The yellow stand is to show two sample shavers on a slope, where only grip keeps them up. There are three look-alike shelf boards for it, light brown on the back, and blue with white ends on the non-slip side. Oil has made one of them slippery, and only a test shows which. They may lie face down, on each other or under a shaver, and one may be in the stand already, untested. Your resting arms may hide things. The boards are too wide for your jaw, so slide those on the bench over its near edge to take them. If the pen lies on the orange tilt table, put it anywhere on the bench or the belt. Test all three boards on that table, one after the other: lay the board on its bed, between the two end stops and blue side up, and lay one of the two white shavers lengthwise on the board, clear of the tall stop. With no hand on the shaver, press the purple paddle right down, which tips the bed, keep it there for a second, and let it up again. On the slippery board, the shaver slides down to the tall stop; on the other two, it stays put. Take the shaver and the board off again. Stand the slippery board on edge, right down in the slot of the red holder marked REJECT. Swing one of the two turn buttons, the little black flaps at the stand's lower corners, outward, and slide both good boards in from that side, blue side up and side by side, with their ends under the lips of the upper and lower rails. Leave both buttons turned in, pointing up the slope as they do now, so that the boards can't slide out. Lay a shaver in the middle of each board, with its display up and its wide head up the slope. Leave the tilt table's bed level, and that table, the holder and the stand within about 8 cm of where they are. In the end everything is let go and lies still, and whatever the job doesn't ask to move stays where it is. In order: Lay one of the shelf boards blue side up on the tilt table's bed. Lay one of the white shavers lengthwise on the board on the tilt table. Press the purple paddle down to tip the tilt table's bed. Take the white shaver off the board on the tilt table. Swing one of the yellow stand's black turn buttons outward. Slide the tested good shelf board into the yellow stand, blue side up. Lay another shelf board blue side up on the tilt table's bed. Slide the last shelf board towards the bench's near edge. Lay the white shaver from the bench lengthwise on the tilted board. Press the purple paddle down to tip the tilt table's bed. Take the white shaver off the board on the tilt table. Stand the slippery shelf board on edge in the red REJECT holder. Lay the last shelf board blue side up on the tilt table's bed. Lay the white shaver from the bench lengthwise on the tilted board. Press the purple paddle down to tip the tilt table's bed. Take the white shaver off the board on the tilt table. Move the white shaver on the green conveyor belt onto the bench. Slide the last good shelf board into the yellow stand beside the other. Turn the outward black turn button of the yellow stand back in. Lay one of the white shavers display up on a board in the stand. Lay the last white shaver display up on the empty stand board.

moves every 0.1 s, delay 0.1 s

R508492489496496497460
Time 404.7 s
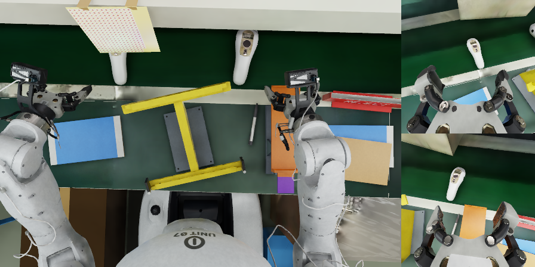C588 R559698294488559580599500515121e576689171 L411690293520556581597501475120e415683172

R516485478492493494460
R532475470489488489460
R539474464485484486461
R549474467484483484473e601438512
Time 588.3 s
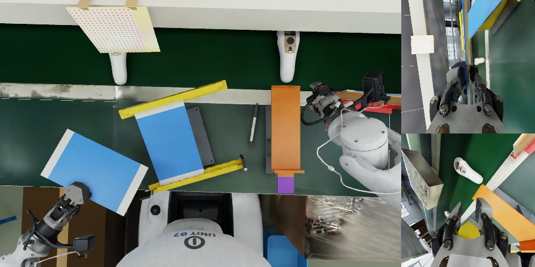C588 R573691286493579561540559430030e625601196 L423690222563517576494598482006e409633112

R477494493506490510500e512526476 L525481511503507499494
R483497493504493508500 L521483509503506499494
R483496493505493508500 L522486510503506499494e499510504
R477494491506490510500 L528486513503508499494e495515507
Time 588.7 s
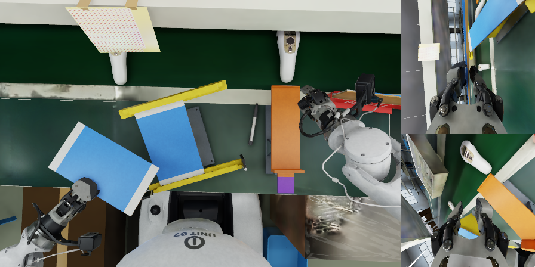C588 R566689284477573565541568439030e628609188 L431685226569515571494599485006e407634114

R481497492504493508500 L523486511504507498494
R482495494505493508500 L523488510503507498494
R476494490506490510500 L529489512503508498494
R483496492504493507500 L523489510504506499494
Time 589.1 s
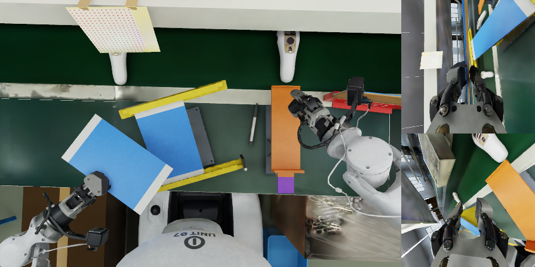C588 R557687281460563567539577450030e630615183 L441681230576512564494599487006e405639117

R484497491504493506500 L523490511503507499494
R477495488506490510500 L529492513503509498494
R484499489503493507500 L523491510504507498494
R484499489504492506500 L522493509503506498494
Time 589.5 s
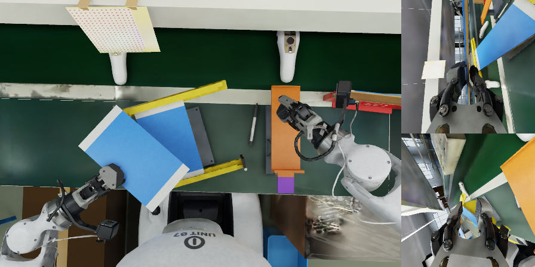C588 R549685277446553565535585460030e630614182 L450679234582509557495599491006e400645123

R476494487507489510500 L527494511503507498494
R473496483506488512500 L530493513504509498494
R473497482506488512500 L528494512503508498494
R473496481507488512500 L524495511503507498494
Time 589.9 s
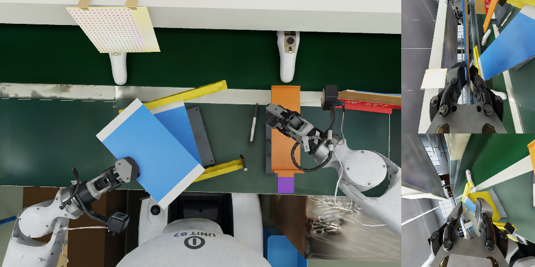C588 R539682272430539560528592474030e630619181 L461678238587506548496600494006e396652130

R473495481507489512500 L522495510503507498494
R473495481506489512500 L522496510503507499494
R473495481506489512500 L522496510503506499494
R484496489504493508500 L514496506502504499494
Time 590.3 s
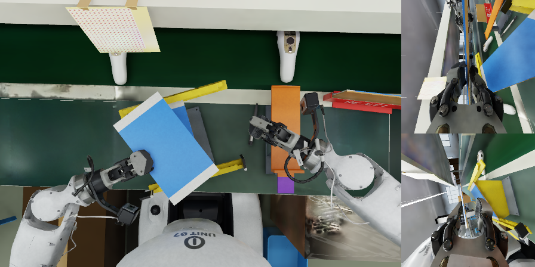C588 R527680263415520549517598488030e629634177 L470677242591504540497600496006e393658139

R488496490503495506500 L514496506502504498494e495508518
R487496489504494506500 L517497508502505498494
R486497488503494506500 L518497508503505498494
R489497491503496505500 L515497506503504499494
